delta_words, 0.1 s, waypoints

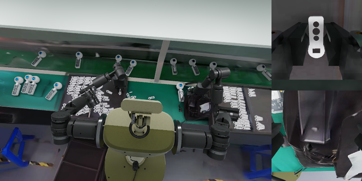R 488 1136 562, 0 100 1, 99 0 -12, 78. L -112 1224 677, 0 100 1, 99 0 -13, 19. Camera 1249, 2 88 48, 100 -2 0

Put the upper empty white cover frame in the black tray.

R right 0 tipaway 0 L left 5 up 15 tipaway 0 close 5
